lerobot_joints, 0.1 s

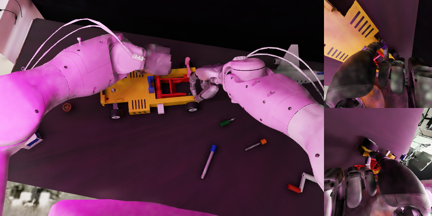R joints 92 -16 -45 54 -54 11 13, 509 -58 54, -39 25 -88, -91 -23 34, 4, tips -41 -90 193, -40 -99 191, -26 -78 97, -6 -81 91, 13 -87 80. L joints 89 -15 -38 49 -126 -24 20, 584 76 63, 41 11 -90, 37 -93 5, 11, tips -46 88 189, -46 107 190, -28 80 95, -8 83 91, 11 89 80. Camera 220 2 802, 30 5 -95, 16 -99 0
{"right_j1.pos": 92.2, "right_j2.pos": -16.3, "right_j3.pos": -45.0, "right_j4.pos": 54.4, "right_j5.pos": -53.6, "right_j6.pos": 11.4, "right_j7.pos": 12.7, "right_grip.pos": 5, "right_thumb_x.pos": -41.3, "right_thumb_y.pos": -89.6, "right_thumb_z.pos": 193.0, "right_index_x.pos": -40.3, "right_index_y.pos": -98.9, "right_index_z.pos": 191.5, "right_middle_x.pos": -26.1, "right_middle_y.pos": -78.4, "right_middle_z.pos": 96.9, "right_ring_x.pos": -6.4, "right_ring_y.pos": -81.1, "right_ring_z.pos": 91.3, "right_little_x.pos": 12.7, "right_little_y.pos": -87.2, "right_little_z.pos": 79.9, "left_j1.pos": 88.8, "left_j2.pos": -15.4, "left_j3.pos": -38.0, "left_j4.pos": 49.0, "left_j5.pos": -126.3, "left_j6.pos": -23.9, "left_j7.pos": 20.0, "left_grip.pos": 12, "left_thumb_x.pos": -45.7, "left_thumb_y.pos": 88.1, "left_thumb_z.pos": 189.1, "left_index_x.pos": -46.4, "left_index_y.pos": 107.4, "left_index_z.pos": 189.9, "left_middle_x.pos": -27.9, "left_middle_y.pos": 80.4, "left_middle_z.pos": 94.6, "left_ring_x.pos": -8.5, "left_ring_y.pos": 82.8, "left_ring_z.pos": 90.7, "left_little_x.pos": 10.7, "left_little_y.pos": 88.9, "left_little_z.pos": 80.4}

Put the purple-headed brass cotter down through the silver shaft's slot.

{"right_j1.pos": 92.2, "right_j2.pos": -16.3, "right_j3.pos": -45.0, "right_j4.pos": 54.4, "right_j5.pos": -53.6, "right_j6.pos": 11.4, "right_j7.pos": 12.7, "right_grip.pos": 5, "right_thumb_x.pos": -41.3, "right_thumb_y.pos": -89.5, "right_thumb_z.pos": 193.0, "right_index_x.pos": -40.3, "right_index_y.pos": -99.0, "right_index_z.pos": 191.5, "right_middle_x.pos": -26.1, "right_middle_y.pos": -78.5, "right_middle_z.pos": 96.9, "right_ring_x.pos": -6.4, "right_ring_y.pos": -81.1, "right_ring_z.pos": 91.3, "right_little_x.pos": 12.7, "right_little_y.pos": -87.2, "right_little_z.pos": 79.9, "left_j1.pos": 88.2, "left_j2.pos": -15.1, "left_j3.pos": -38.1, "left_j4.pos": 48.1, "left_j5.pos": -126.4, "left_j6.pos": -24.3, "left_j7.pos": 20.1, "left_grip.pos": 0, "left_thumb_x.pos": -45.7, "left_thumb_y.pos": 88.0, "left_thumb_z.pos": 189.1, "left_index_x.pos": -46.4, "left_index_y.pos": 107.5, "left_index_z.pos": 190.0, "left_middle_x.pos": -27.8, "left_middle_y.pos": 80.4, "left_middle_z.pos": 94.7, "left_ring_x.pos": -8.5, "left_ring_y.pos": 82.8, "left_ring_z.pos": 90.6, "left_little_x.pos": 10.7, "left_little_y.pos": 88.9, "left_little_z.pos": 80.4}
